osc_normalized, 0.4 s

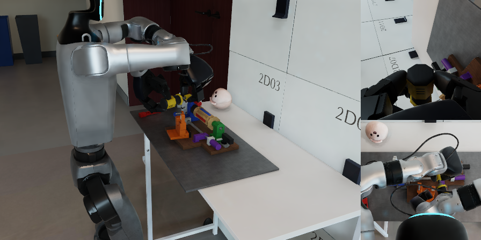R 214 -42 163, 55 -74 -39, -11 39 -91, 32, tips -16 65 128, -17 106 125, -50 44 59. L 291 -20 165, -7 40 -91, 24 -88 -41, 14, tips 7 73 121, 9 95 127, 46 41 54. Camera -90 -920 514, 34 85 -40, 93 -37 1

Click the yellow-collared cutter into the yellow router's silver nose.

[0.000, 0.000, 0.000, 0.000, 0.000, 0.000, 1.00, 0.000, 0.000, 0.000, 0.000, 0.000, 0.000, 0.000, 0.000, 0.000, -0.005, 0.015, -0.006, 0.000, 0.000, 0.000, 1.00, 0.000, 0.000, 0.000, 0.000, 0.000, 0.000, 0.000, 0.000, 0.000]
